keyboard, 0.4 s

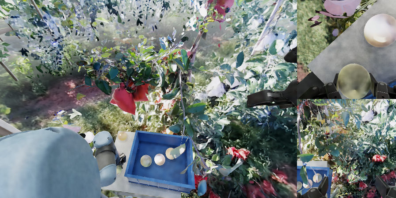R 332 310 251, 5 87 49, 99 0 -10, 88. L -225 795 200, -1 99 -14, 73 10 68, 57. Camera 1748, -4 73 69, 100 6 0

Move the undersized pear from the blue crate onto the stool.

L> f4
